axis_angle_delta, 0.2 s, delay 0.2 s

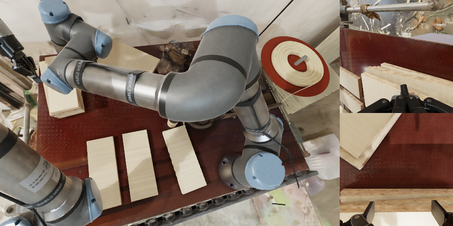R 551 234 93, -1 19 -98, -100 -7 0, 88. L 544 383 111, -55 -21 -81, 82 5 -57, 0. Camera 88 0 747, 31 -18 -93, -23 -97 11

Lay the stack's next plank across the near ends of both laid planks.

right position: -0.1 0.2 -2.4
left position: -0.1 -0.3 -2.4; rotation: 0.46 0.39 -0.80 0.3
